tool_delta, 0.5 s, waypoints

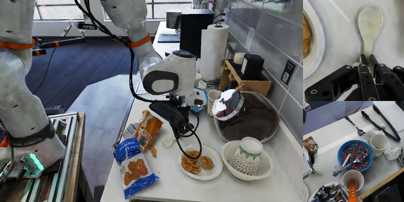R 90 544 557, -1 100 0, -63 0 78, 11. Camera 557, -2 56 83, 100 4 0

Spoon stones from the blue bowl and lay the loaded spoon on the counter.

R469520416501483512489
